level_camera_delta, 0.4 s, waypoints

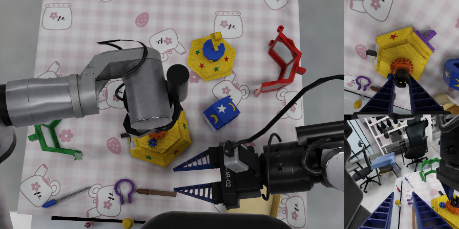R 12 742 37, -98 20 -8, -2 30 95, 37. L -35 880 162, 1 100 0, 89 0 45, 26. Camera 968, 0 98 21, 100 0 0

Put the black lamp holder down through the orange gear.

R500500500500500500501 L500502500499501500511
